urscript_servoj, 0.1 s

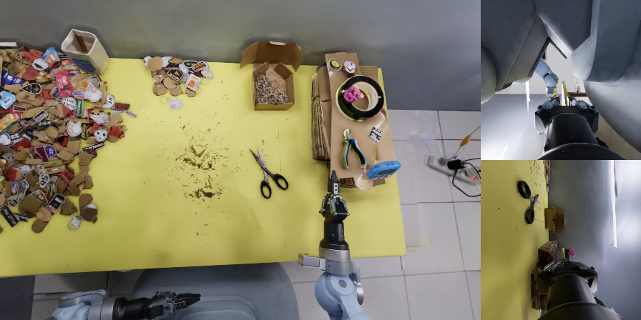R joints -92 69 21 85 -65 -9 43, 382 -317 88, 100 -8 2, -2 0 100, 2. L joints 52 -44 63 -67 80 0 -69, 74 45 14, 12 -99 0, 0 0 -100, 21. Camera 306 3 703, 18 -12 -98, -3 -99 11
servoj([-1.5989, 1.2108, 0.3720, 1.4828, -1.1341, -0.1644, 0.7584]) # right
rq_move(250) # right
servoj([0.9036, -0.7597, 1.1068, -1.1700, 1.3943, -0.0075, -1.2090]) # left
rq_move(202) # left

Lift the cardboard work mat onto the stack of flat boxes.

servoj([-1.5827, 1.2169, 0.3654, 1.4529, -1.1370, -0.1579, 0.7691]) # right
rq_move(255) # right
